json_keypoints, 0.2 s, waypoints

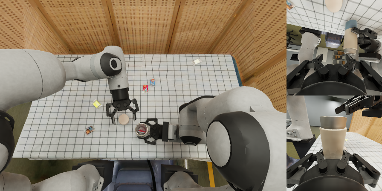R 263 -20 82, 5 97 -25, 100 -3 8, 60. L 282 53 212, -85 -18 -50, 27 -96 -10, 85. Camera 167 -49 854, 36 3 -93, 7 -100 -1
{"right": {"points": [257.3, -136.1, 112.0, 223.2, -19.0, 78.5, 302.7, -21.2, 84.7]}, "left": {"points": [383.2, 74.5, 271.8, 295.6, 2.4, 206.3, 267.7, 103.0, 217.0]}}

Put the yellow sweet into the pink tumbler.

{"right": {"points": [255.2, -149.1, 99.6, 237.5, -32.9, 68.2, 277.4, -33.7, 68.4]}, "left": {"points": [388.4, 102.0, 266.1, 312.1, 29.1, 188.6, 277.5, 127.4, 201.3]}}
